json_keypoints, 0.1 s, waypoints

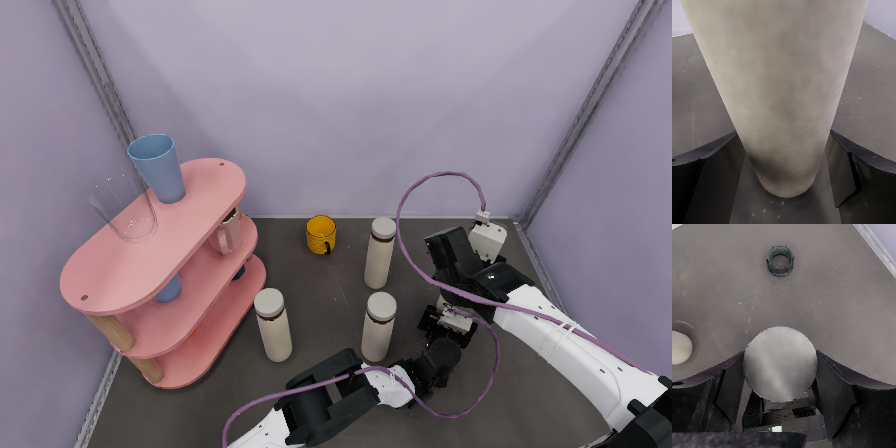R 377 -236 223, 70 -48 -53, -55 -83 2, 59. L 375 -236 69, 91 -42 0, -42 -91 0, 63. Camera -60 60 866, 67 -2 -74, -1 -100 2
{"right": {"points": [293.0, -178.5, 287.1, 398.7, -202.7, 222.2, 355.3, -268.5, 224.0]}, "left": {"points": [266.2, -185.6, 68.9, 357.6, -273.7, 69.4, 392.5, -198.6, 69.5]}}

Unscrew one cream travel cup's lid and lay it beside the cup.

{"right": {"points": [279.1, -210.6, 289.6, 383.7, -191.7, 225.1, 375.6, -256.0, 225.7]}, "left": {"points": [266.2, -185.6, 68.9, 361.3, -265.8, 69.4, 388.8, -206.6, 69.4]}}
